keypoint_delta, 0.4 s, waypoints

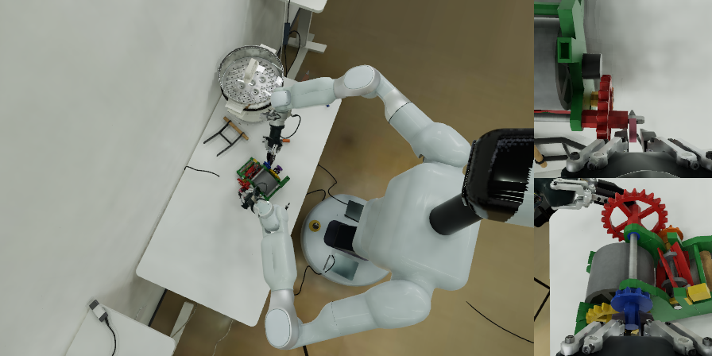R 10 1249 365, -18 60 -78, -61 56 56, 16. L -123 1225 231, -50 73 47, -68 1 -73, 15. Camera 1336, 0 97 23, 100 0 0

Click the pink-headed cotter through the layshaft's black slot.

R498500502489509509508491491 L501496499504499504498499498
